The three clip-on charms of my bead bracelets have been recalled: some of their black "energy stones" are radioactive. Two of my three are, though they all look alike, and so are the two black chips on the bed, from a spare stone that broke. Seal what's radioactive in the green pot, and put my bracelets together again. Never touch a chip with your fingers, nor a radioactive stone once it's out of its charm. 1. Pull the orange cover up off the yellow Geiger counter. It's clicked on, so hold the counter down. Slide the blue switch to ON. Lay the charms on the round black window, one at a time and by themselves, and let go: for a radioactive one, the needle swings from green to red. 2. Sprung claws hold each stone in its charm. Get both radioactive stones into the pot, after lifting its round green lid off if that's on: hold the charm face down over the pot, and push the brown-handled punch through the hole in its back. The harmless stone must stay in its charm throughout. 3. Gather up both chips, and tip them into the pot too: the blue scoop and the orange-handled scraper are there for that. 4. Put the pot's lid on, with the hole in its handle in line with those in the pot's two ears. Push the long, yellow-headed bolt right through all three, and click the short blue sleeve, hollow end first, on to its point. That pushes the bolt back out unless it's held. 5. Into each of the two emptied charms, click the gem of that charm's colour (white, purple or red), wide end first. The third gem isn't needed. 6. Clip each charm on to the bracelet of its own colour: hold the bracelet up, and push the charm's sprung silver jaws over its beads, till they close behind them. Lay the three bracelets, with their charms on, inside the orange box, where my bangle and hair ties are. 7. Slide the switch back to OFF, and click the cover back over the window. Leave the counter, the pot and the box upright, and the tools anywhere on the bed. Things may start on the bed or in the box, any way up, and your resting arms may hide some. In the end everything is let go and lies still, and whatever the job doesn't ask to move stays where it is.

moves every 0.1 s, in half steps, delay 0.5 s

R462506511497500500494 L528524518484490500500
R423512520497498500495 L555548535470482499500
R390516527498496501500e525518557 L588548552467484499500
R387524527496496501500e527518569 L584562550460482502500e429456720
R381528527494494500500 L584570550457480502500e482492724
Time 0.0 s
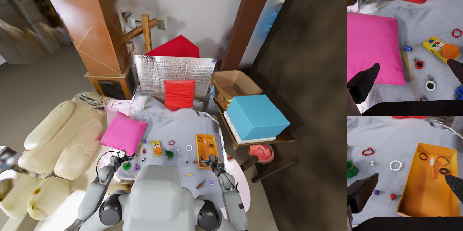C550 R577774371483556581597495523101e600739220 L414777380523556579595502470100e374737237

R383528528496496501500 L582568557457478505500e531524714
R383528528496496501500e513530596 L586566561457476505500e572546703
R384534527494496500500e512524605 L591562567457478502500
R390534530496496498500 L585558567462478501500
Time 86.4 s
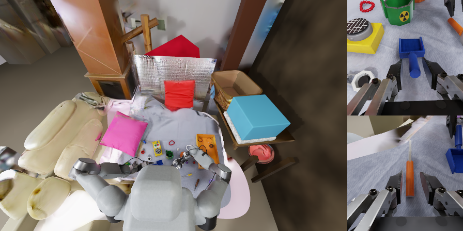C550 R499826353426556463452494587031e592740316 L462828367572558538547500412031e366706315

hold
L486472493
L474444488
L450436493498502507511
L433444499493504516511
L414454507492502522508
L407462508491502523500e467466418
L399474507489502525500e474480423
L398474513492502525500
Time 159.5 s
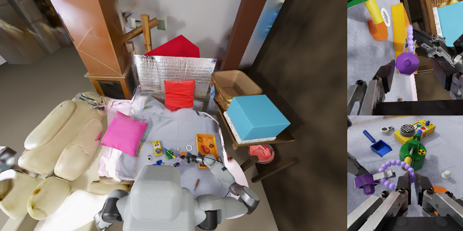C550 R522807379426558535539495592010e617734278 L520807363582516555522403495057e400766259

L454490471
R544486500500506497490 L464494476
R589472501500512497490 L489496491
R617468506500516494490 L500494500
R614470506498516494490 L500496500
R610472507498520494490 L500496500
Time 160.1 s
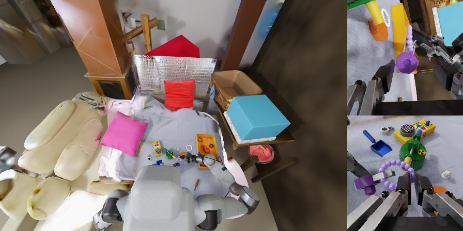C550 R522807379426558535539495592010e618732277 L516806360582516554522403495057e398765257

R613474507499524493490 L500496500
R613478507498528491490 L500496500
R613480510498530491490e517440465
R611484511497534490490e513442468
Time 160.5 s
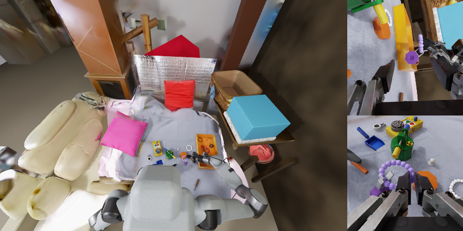C550 R542802380431560541548495588010e623723271 L514806359582516554522403495057e395763256

R614488511495538488490
R612492513494540487490
R614496514496544485490
R606502518496552485490
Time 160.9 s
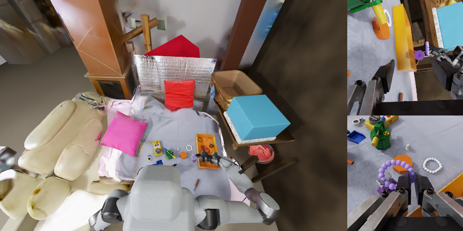C550 R564797382443564553564494577010e628710265 L514806359582516554522403495057e395763255

R599508518493558485490
R573516522493558485490
R554520527494558484490
R510534531496558485490
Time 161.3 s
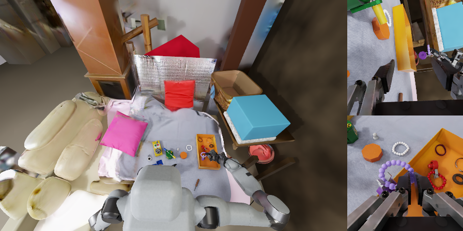C550 R589796386468569564584490553010e630700261 L514806359582516555522403495058e395763255

R485542538496558485490
R445544534498542491490
R432538528500528494490
R436538517499518496490
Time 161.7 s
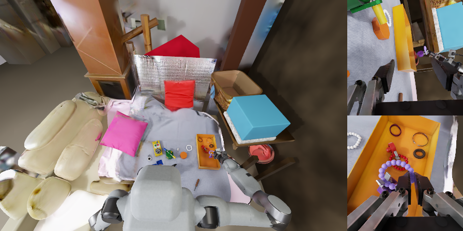C550 R608801390507575566597480513010e628706262 L514806359582516555522403495058e395763255

R437536512499512498490e463544549
R470536507e487510537
R492542506
R516540497504500507490
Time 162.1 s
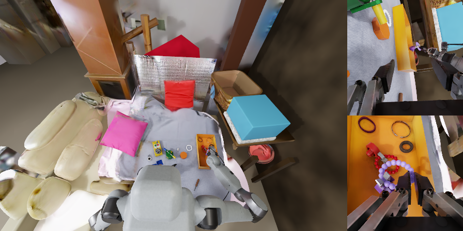C550 R602809396535574557594471481010e619732270 L514806359582516555522403495058e395763255

R524534491507500518490
R541524484511502519491e536456465
R544522481512502521491e534454463
R540524479508500519491
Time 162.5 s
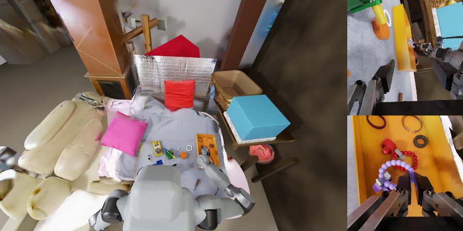C550 R593817397538575555593470477010e613740276 L514806359582516555522403495058e395763255

R539530478508500519491
R537532479507502518491
R538536476506502516491
R531530481506500516491
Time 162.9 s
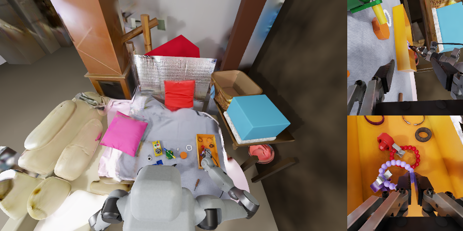C550 R597822396526574562596487476010e617735271 L514806359582516555522403495058e395763255

R534532479503502513491
R527522485501502504519
R515510493500502500519
R504500499500500500516
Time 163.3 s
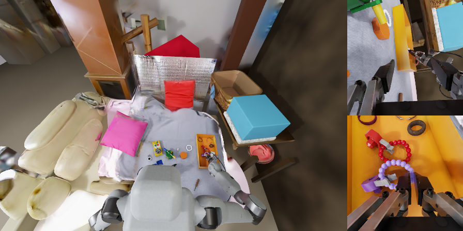C550 R603827394514573567597503475010e620730266 L514806359582516555522403495058e395763255

R503498500500500500505
hold
hold
hold
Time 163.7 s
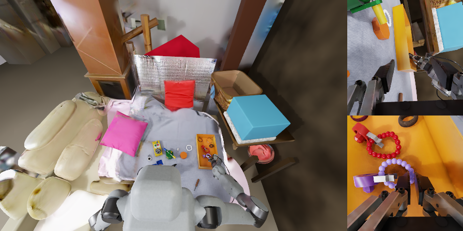C550 R607831391511573568596509475023e621729263 L514806359582516555522403495058e395763255

R504500499
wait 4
R498466488 L466510513497496521496
R497434474 L431518527492490540500
R475406495503498497500 L409510535493488550500
R452398514503496497500 L408508533490490553500
R423406533502494499500 L406508535491490555500
R417416544502492496500 L409504538493490553500e494498524
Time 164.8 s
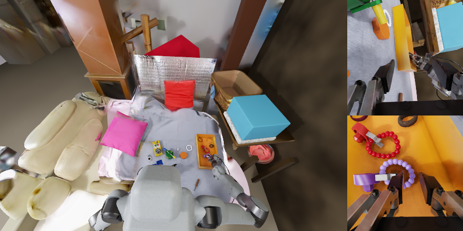C550 R607830389511573567596509474027e622726263 L512808360581522555528404498058e393762256

R398440552505492496500 L410506539490490553500e507510530
R393458553503492495500e461586535 L409508540490490553500
R386486551502492496500e448600544 L408508543493490553500
R392500555505494496500 L409512540491490555500
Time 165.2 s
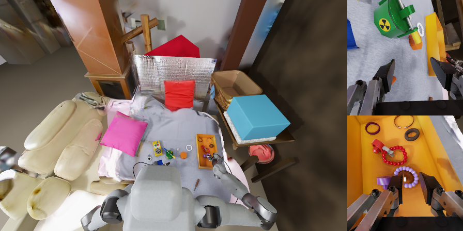C550 R602812390513573567597506475027e625721262 L492814366560555558563423509056e386758258

R400526552503494495500 L412514538490490553500
R405548546500494494500 L411514541490490553500
R426564536 L426516533492492546500
R442570528500496497500 L441514529494494536500
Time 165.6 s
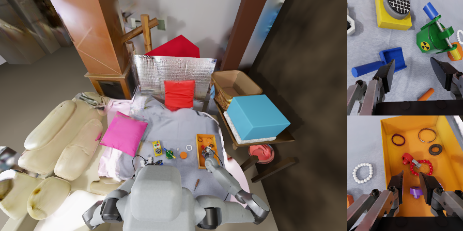C550 R581804400512572569598502481027e619732269 L472818373528578556587455520056e388759265

R467568517 L468510514495496519500
R476562509 L490504506498498507500e492490525
R490534506 Le486490517
R494512502 L494500502
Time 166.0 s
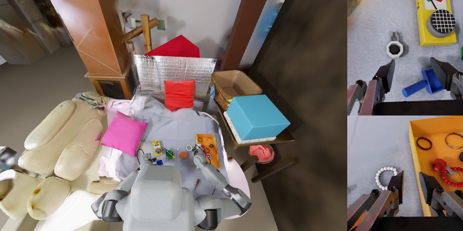C550 R563811409512570571599499484027e608746278 L454821380493586551595491529056e393763277

R498498504 L496500501
R495496504 L496500501
R497496503
R497498503
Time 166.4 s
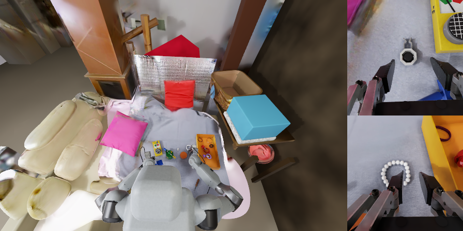C550 R558823411512570570599498485027e601752282 L450822382485586549595499531056e395764282

R497498503
R497498503
R497498503
R497498503
R497498503
R496498501
hold
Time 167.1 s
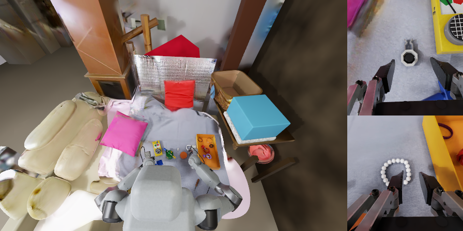C550 R558823412512570571599498485027e601752283 L450822382484586549595500531056e394763283

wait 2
R499522508 L495522507
R501542517 L489544515500502500500
R506554516 L488554513
R509550516 L491550511
R506536513 L496538508
R506526508 L500526506
R504512505499500498472 L501512504500500500460e496496508
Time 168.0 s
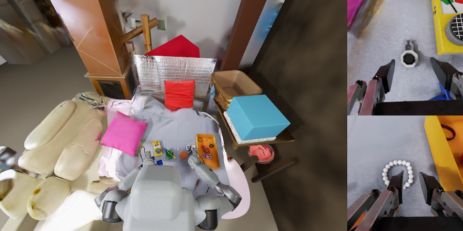C550 R557826413511569571599499486027e599753284 L449826384485586549595499530056e394763283

R503506500499500498472 L504504502502500499460e494496508
R502502499499500498482 L503498503502500499460
R502502499499500498490 L503500500500502500466
R502502499500500500490 L503500500500502500466
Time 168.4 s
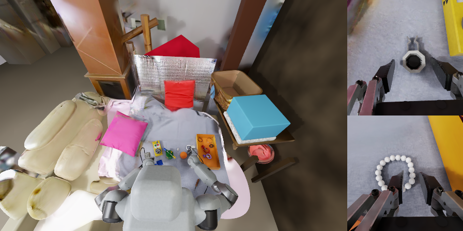C550 R558833416512570571599498485027e596755286 L447834385484586549595500530056e394763284

R502502499500500500490 L503500500500500500466
R502474499 L502472499
R502446499 L500444500
R474428488503480500490 L534434487503508476490
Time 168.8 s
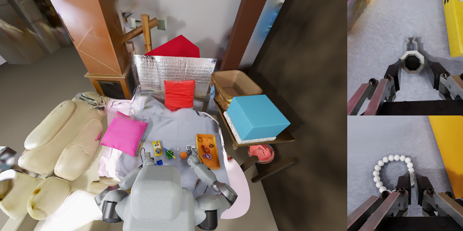C550 R558834417512570571599498485010e596755287 L448834386485586549595500530035e393762285

R447424474506460500490 L561440470505514454490
R430436457507446502490e564446467 L564454449506518445490
R414446447507438502490e558444472 L570458446506518442490
R417458442506438500490 L567464443504518442490
R417460445506438500490 L567466443504518442490
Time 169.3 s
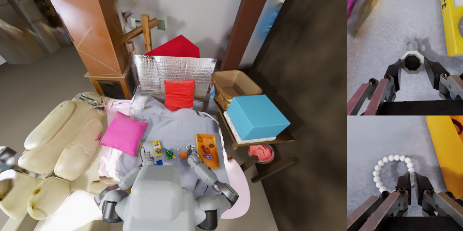C550 R556826416508569571600498490010e600752285 L451826385491587549596494528035e390760282

R419464450507440502490 L563474444505516444490
R420466452508440501490 L563480442504516442490
R421476449507440499490 L560486441502518443490
R423478452507440502490 L559490443502518443490
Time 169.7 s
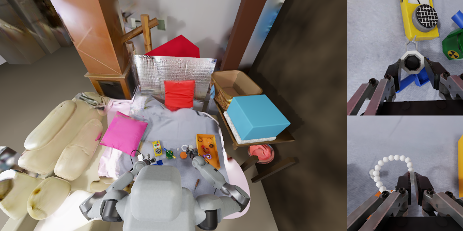C550 R539814406476566572595499532010e611742281 L466817374534579550587453514035e378751271

R427486454507440502490 L561494446501516445490
R430494457507442499490 L565498443501516445490
R436506465506452500490 L557504452500516450490
R450516474506462500490e470524536 L546512461501514457490
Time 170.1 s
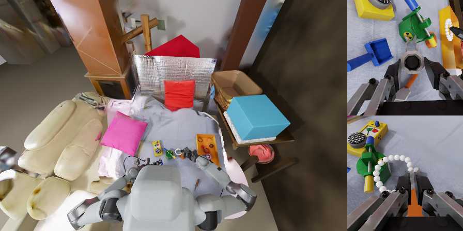C550 R520807394446561557571497571010e616734284 L481810363571554546560420501035e373746262

R478516487503480500490e480520517 L528512502500506479490
R496506501 L516510534
R505502503 L504494533e500504531
L503494513e494496521
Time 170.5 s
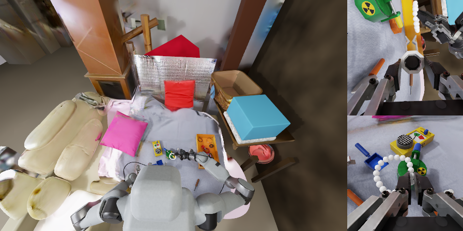C550 R505805384426558533536493593010e614733290 L494806352591519536523403494035e377750260

L500502497
hold
hold
hold
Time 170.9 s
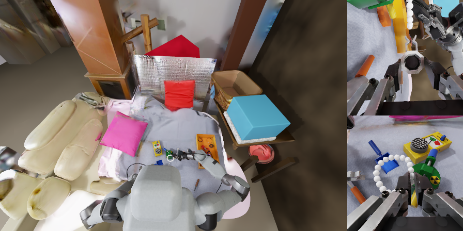C550 R502807382423558527527492596010e611736294 L498807355594510534514401493035e382755264

hold
L500502513503502500490
L499504524
L503502531
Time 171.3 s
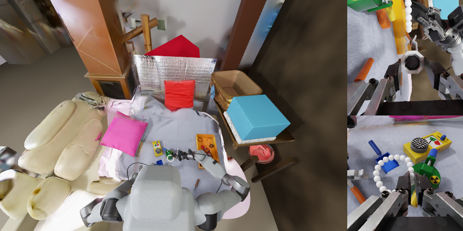C550 R502807382423558527527492596010e611736294 L498808354594511533514401493035e382755266

L508498528
L509498529e500500534
L507498530e498496538
L504498523
R497500497 L503498516
L503502503
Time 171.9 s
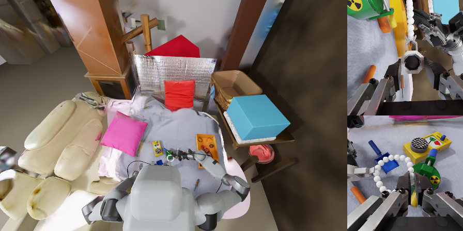C550 R502807382423558527527492596010e611736294 L498808360594511533514401492035e383756270

Le496496508
Le495496507
hold
hold
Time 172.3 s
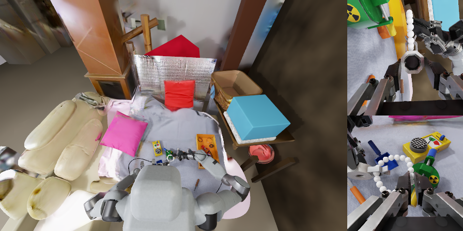C550 R502807383423558527528492596010e611736294 L499807364594511533514401492035e383756275

hold
L500500500501500502526
L500500500501500502526
L500500500500500500523
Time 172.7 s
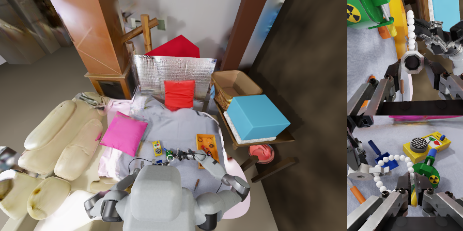C550 R502807383423558527528492596010e611736294 L499808364594511533514401492035e383756275

L502500499500500500509
hold
hold
hold
hold
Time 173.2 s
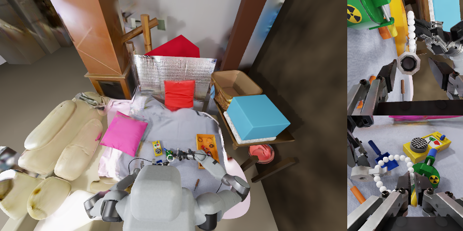C550 R502807383423558527528492596010e611736294 L499808364594511533515401492057e383756275

L475496489
L448494481
R520456499 L458498488
R538412499500502497490 L486500496
R555384506503504497490 L503496497e493492514
R552380503504504499490 L502496499e492490515
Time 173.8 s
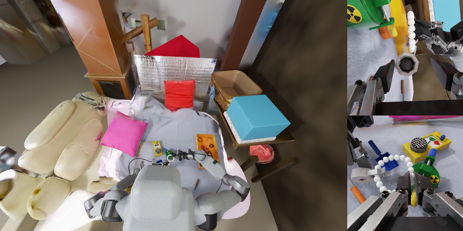C550 R502807383423558527528492596010e612735293 L498807363594511533514401491058e382755275

R562392500503504497490
R565396500505504496490e534450456
R575402502505506496490e531448450
R580406498506508498490
